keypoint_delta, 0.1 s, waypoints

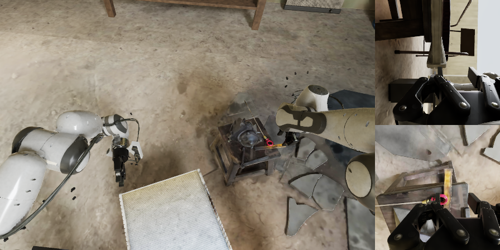R 470 889 552, -1 100 0, 13 0 -99, 57. L -304 926 345, 18 -1 -98, 2 -100 1, 54. Camera 978, 0 81 58, 100 0 0

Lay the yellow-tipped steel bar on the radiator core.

R502511503502500496503500506 L500499500500505499499496499
